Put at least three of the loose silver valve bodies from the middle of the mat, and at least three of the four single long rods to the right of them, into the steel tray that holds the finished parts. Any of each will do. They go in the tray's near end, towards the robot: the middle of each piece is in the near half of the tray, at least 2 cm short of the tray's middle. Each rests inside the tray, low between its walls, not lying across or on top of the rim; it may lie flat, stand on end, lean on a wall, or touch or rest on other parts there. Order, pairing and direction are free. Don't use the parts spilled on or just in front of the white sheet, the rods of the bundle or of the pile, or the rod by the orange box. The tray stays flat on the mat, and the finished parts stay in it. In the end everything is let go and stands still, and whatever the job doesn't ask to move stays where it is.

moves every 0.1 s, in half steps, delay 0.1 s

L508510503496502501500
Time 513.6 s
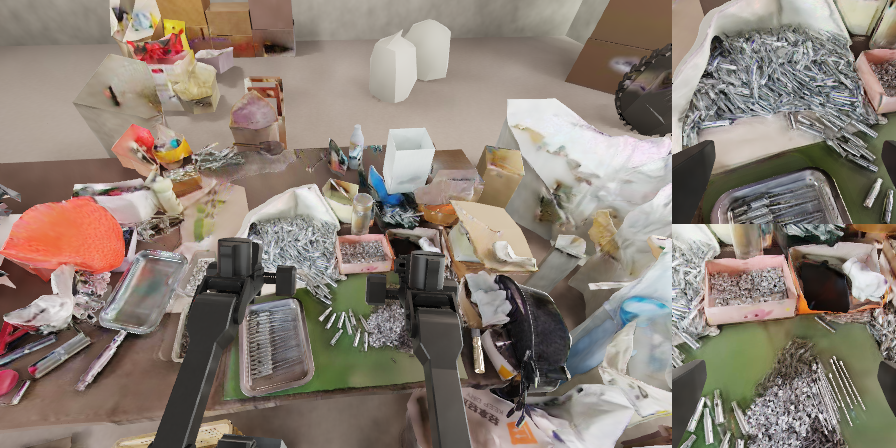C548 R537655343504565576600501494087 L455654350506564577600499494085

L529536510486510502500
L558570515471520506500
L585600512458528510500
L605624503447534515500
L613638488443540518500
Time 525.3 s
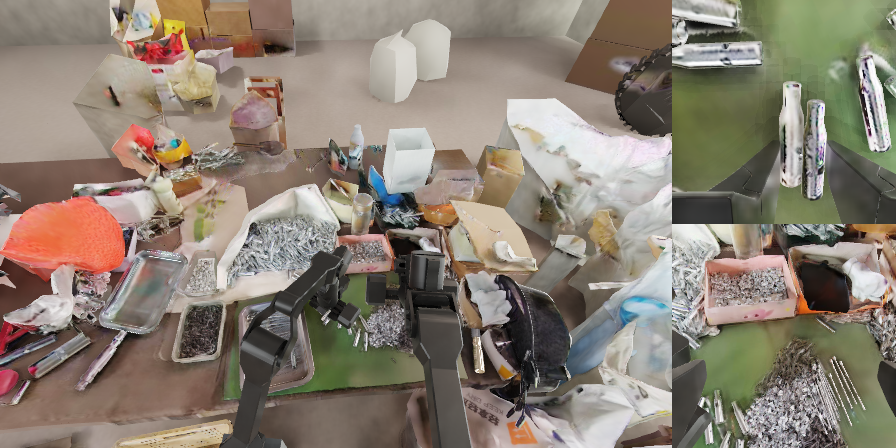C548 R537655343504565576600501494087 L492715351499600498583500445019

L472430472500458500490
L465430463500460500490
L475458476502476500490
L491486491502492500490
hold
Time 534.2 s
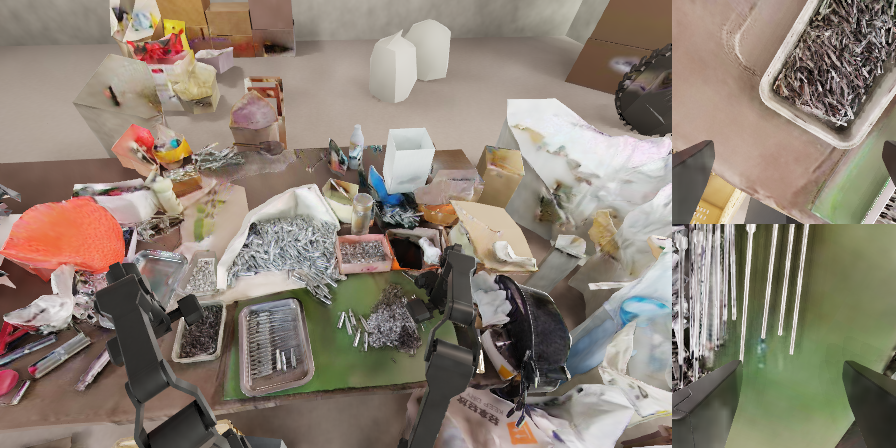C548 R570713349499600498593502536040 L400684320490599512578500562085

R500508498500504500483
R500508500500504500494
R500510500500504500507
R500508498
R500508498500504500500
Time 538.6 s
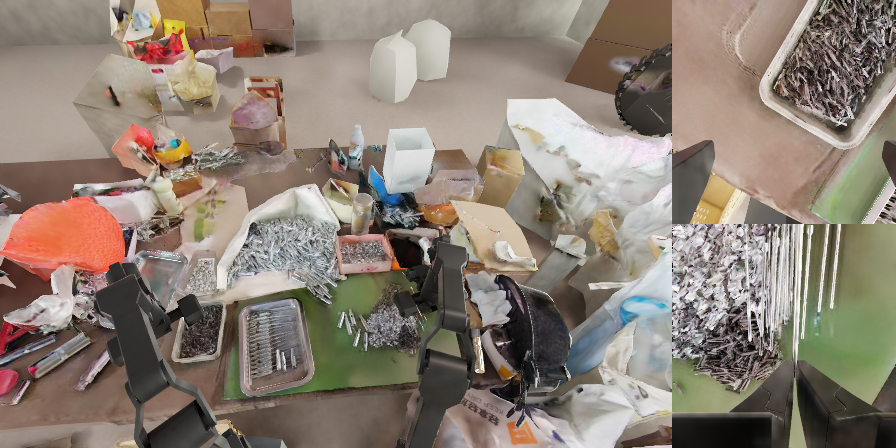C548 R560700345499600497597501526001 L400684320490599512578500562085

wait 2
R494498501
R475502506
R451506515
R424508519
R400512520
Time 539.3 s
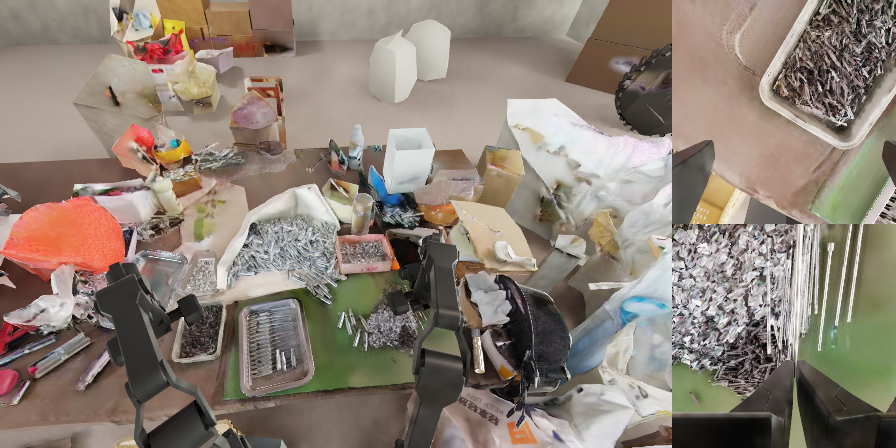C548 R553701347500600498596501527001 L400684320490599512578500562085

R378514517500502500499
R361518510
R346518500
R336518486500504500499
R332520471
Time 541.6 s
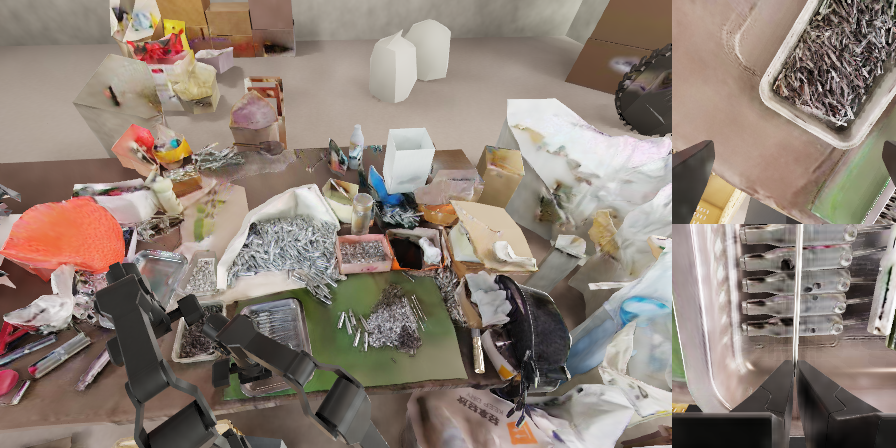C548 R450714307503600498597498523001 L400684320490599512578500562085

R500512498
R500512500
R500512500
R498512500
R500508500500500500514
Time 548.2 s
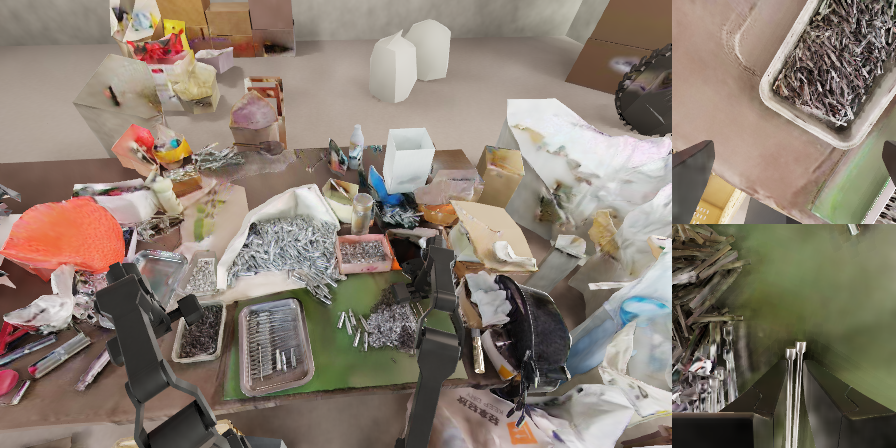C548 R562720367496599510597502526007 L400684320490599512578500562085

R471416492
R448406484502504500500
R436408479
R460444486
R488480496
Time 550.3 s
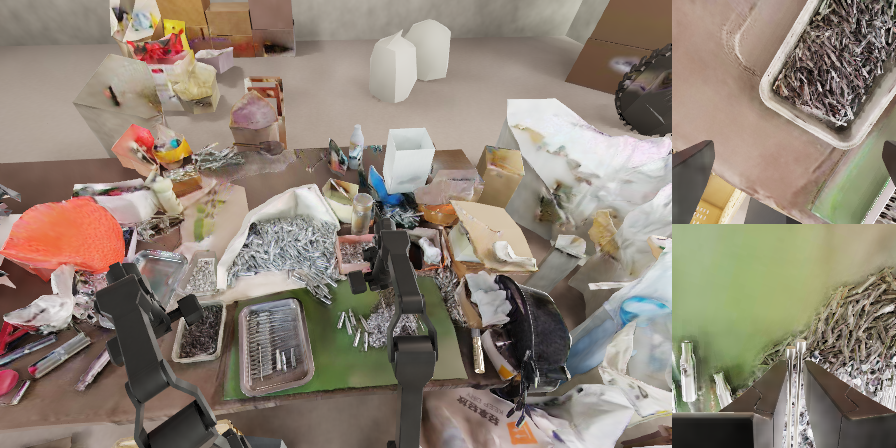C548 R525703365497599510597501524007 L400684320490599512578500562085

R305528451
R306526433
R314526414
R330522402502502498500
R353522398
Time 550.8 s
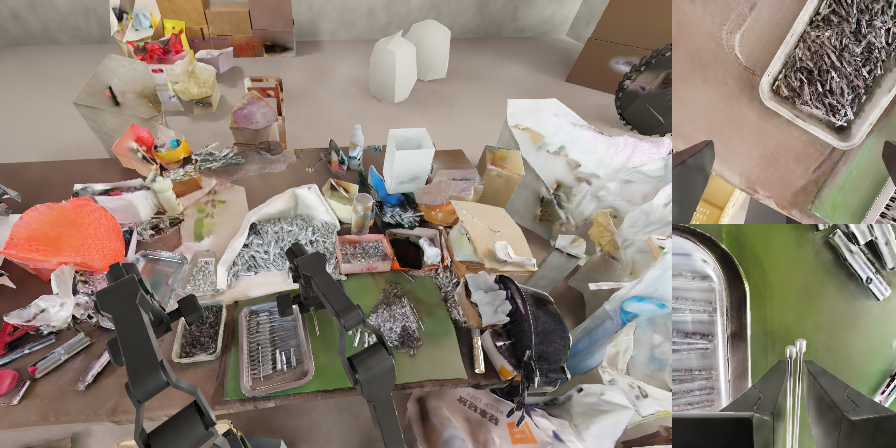C548 R477709348498600509597499524007 L400684320490599512578500562085

R379520401
R406518411502502502500
R434514430
R464510456
R486502484
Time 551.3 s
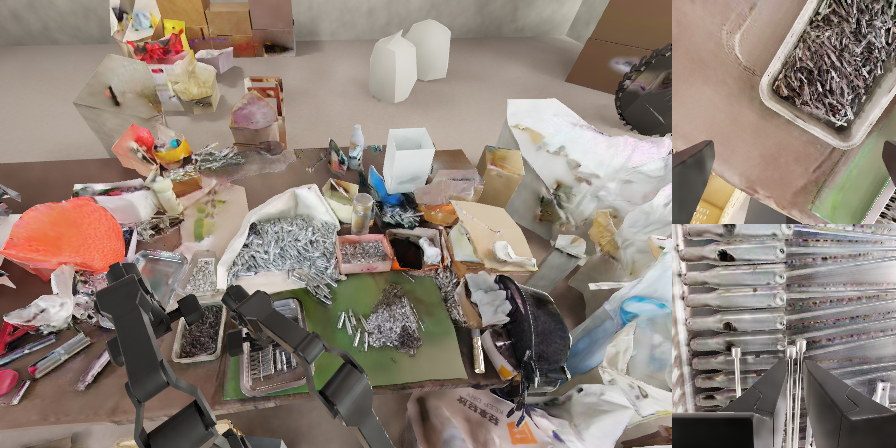C548 R453714327499599511597499522007 L400684320490599512578500562085

hold
hold
hold
hold
R502506498
R502512498
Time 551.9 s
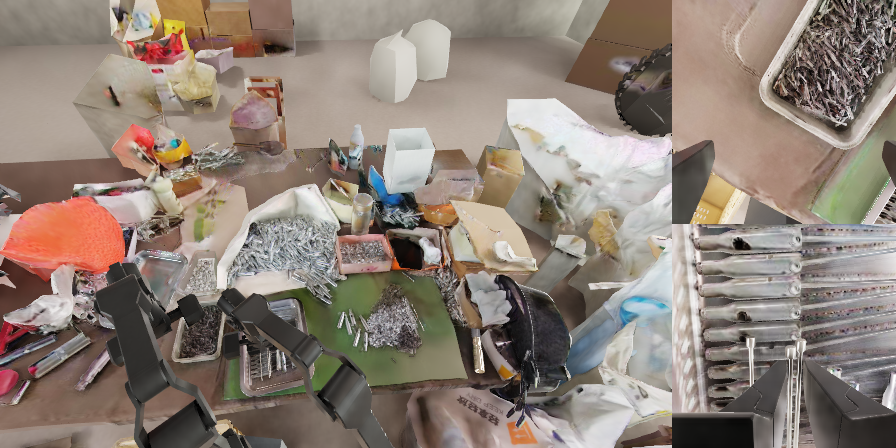C548 R452714326499599511597498522007 L400684320490599512578500562085

R502514500
R500512500
R500512500
R500512500
R500508500500500500512
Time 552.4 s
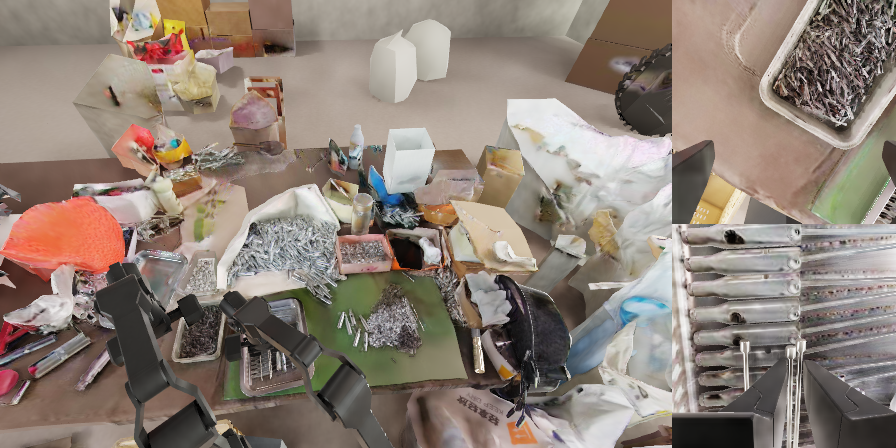C548 R452717326499599511598499522007 L400684320490599512578500562085

R500506500500500500512
R500502500500500500508
hold
hold
hold
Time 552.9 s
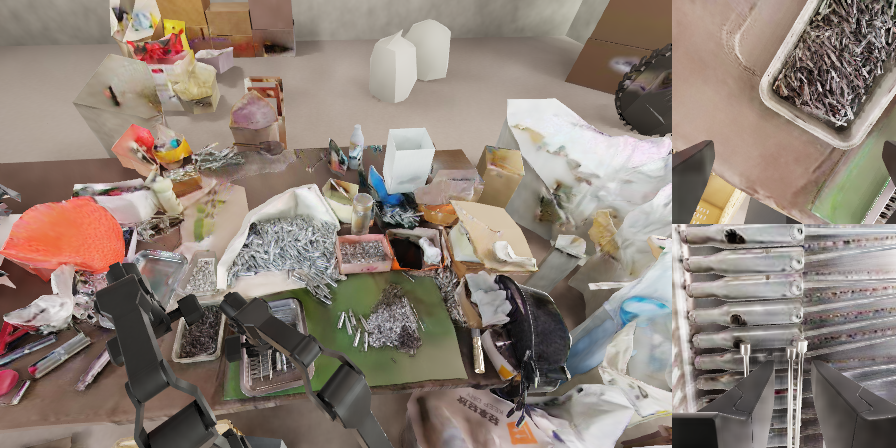C548 R452717326499599512597499522018 L400684320490599512578500562085

hold
R500472498
R500442498
R500416502500500500540
R500410502500500500540
R500446500502500500540
R500482500502500500532
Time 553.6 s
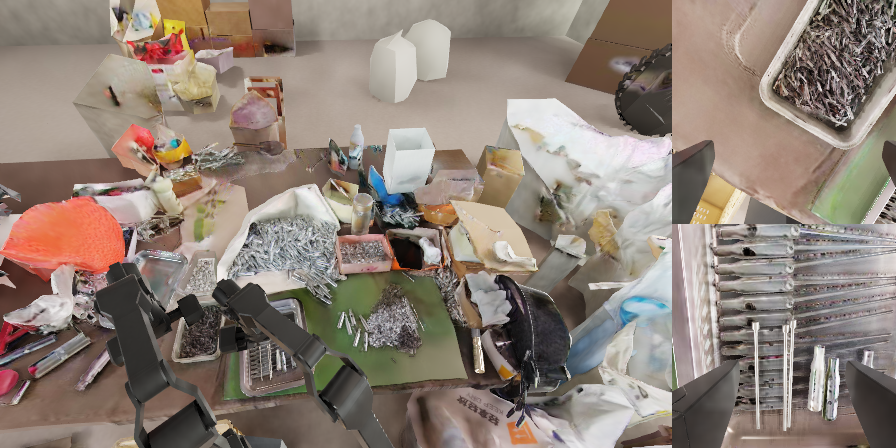C548 R452702326500599511597498522060 L400684320490599512578500562085

R500502500500500500518
R498498502500500502505
R498496502
hold
hold
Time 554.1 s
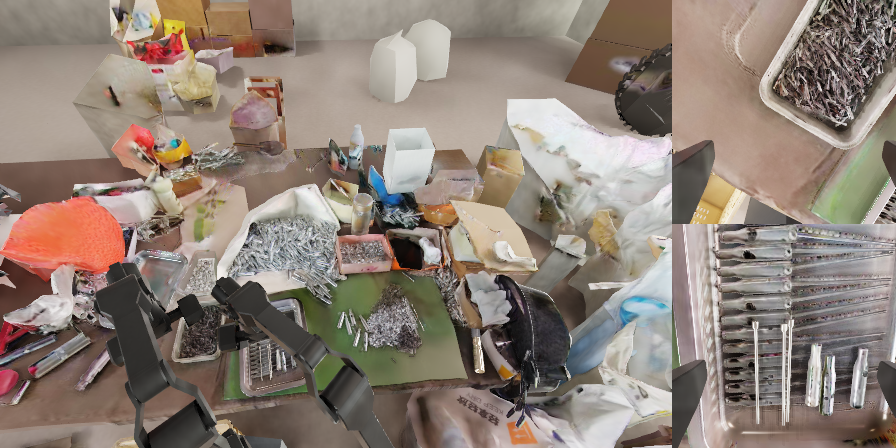C548 R452702326500599512598498522086 L400684320490599512578500562085

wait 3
R510496497
R521494493
R528496490
R528494490
R527494492
R527496492
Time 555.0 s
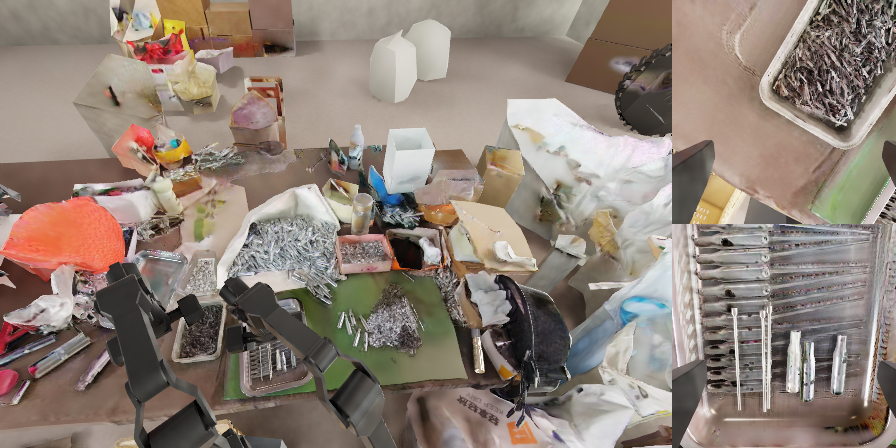C548 R457700324499599512598498522086 L400684320490599512578500562085

R519498495
R537466485
R560434476
R545450484
R517486494
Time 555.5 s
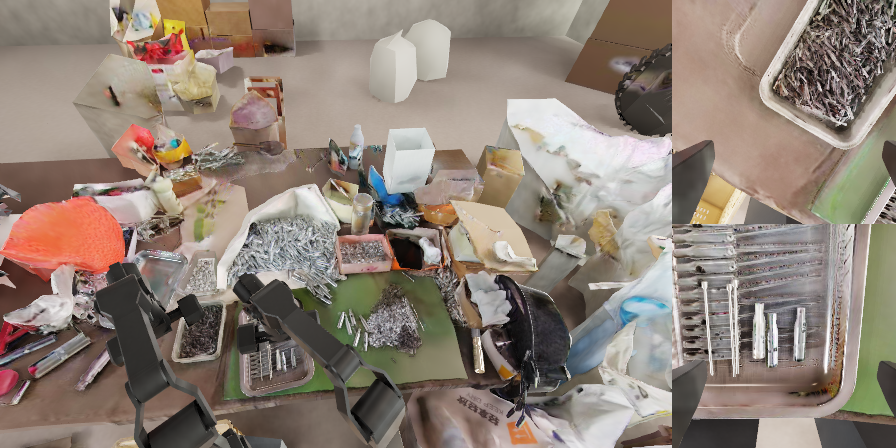C548 R467691321499599512598499522086 L400684320490599512578500562085

hold
hold
hold
hold
hold
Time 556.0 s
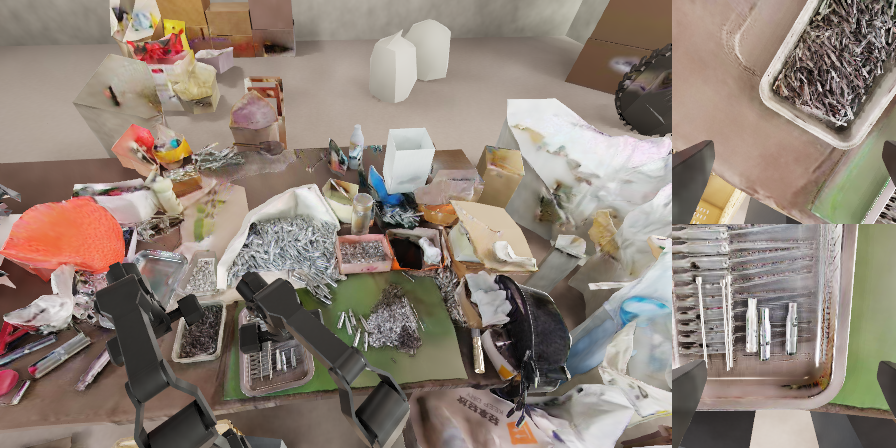C548 R468690321499599512598499522086 L400684320490599512578500562085

hold
hold
hold
hold
hold
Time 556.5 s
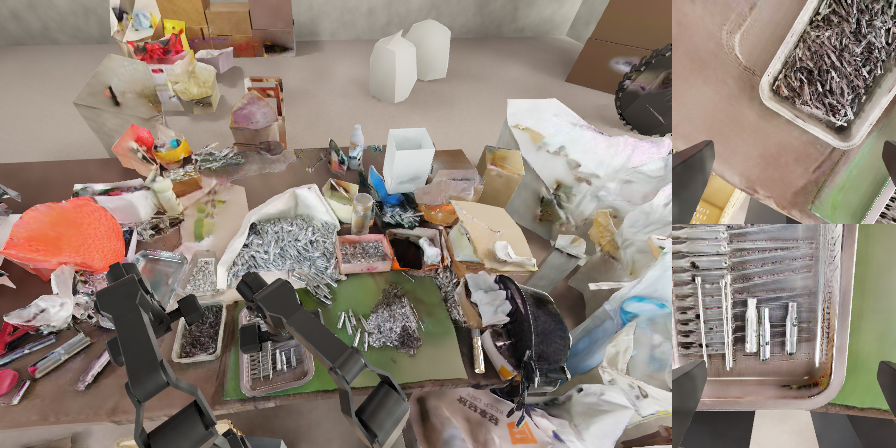C548 R468691321499599512598499522086 L400684320490599512578500562085

hold
hold
hold
hold
hold
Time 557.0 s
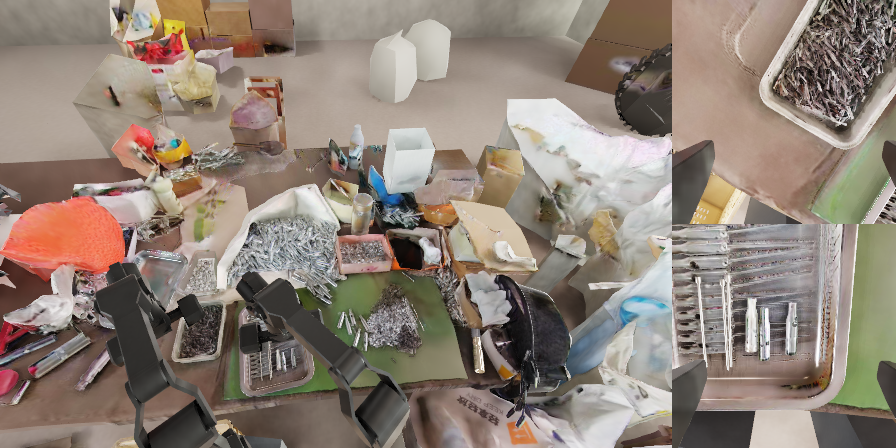C548 R468691321499599512598499522086 L400684320490599512578500562085

done
